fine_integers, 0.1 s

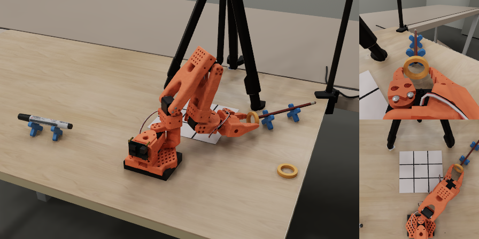R 190 -150 33, 74 -62 -25, -65 -76 -1, 40. Camera -677 -368 565, 78 36 -51, 42 -91 0
18982,-14967,3253,20642,-7681,16074,3951

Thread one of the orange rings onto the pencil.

19795,-15555,2891,20325,-7550,16392,2722
